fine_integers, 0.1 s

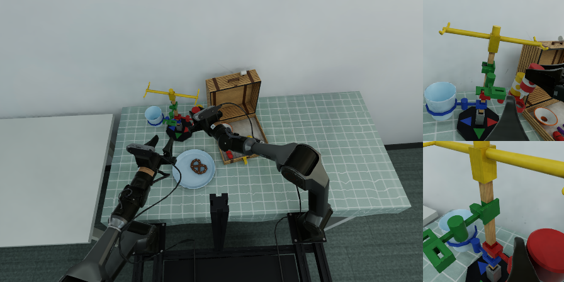R 420 90 211, 83 51 -21, 51 -86 -7, 34. L 268 202 266, 93 -34 -12, -32 -94 13, 49. Camera -155 49 981, 50 -1 -87, -7 -100 -2
42025,9038,21127,-21224,-5212,-16823,3354,26849,20206,26621,21348,-2339,18417,4939

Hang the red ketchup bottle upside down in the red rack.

42203,8931,19371,-21414,-5165,-16560,0,26477,20654,25983,21818,-3016,18631,5014
